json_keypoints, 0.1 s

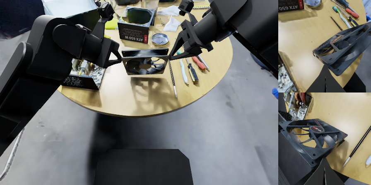R 493 -71 142, 5 58 -81, 41 -76 -51, 0. L 491 87 133, 38 -54 -76, -60 -76 24, 0. Base. Camera 219 25 407, 50 0 -87, 0 -100 0
{"right": {"points": [486.7, -140.5, 239.8, 488.9, -63.4, 147.3, 497.1, -78.5, 137.1]}, "left": {"points": [446.0, 151.0, 223.3, 485.0, 79.1, 134.9, 497.0, 94.4, 130.1]}, "base": [0.0, 0.0, 0.000]}

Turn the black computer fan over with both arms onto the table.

{"right": {"points": [489.2, -137.9, 246.1, 490.5, -61.7, 152.8, 499.1, -76.7, 142.8]}, "left": {"points": [461.7, 145.5, 234.8, 487.1, 71.9, 143.0, 498.5, 86.9, 136.3]}}
